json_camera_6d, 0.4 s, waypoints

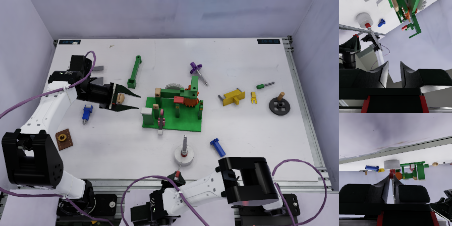R 25 220 899, 11 -14 98, -95 -31 6, 11. L -110 -35 838, 85 18 50, 20 -98 1, 32. Camera 955, -2 -48 -88
{"right": {"position": [0.025, 0.220, 0.899], "rotation": [-0.294, 0.942, 0.162, -0.949, -0.307, 0.064], "gripper": 0.011}, "left": {"position": [-0.110, -0.035, 0.838], "rotation": [-0.493, -0.092, 0.865, 0.199, -0.980, 0.009], "gripper": 0.032}}

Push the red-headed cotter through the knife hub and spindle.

{"right": {"position": [0.037, 0.213, 0.914], "rotation": [-0.156, 0.974, 0.162, -0.978, -0.175, 0.113], "gripper": 0.000}, "left": {"position": [-0.092, -0.010, 0.843], "rotation": [-0.379, -0.437, 0.816, 0.398, -0.873, -0.283], "gripper": 0.032}}
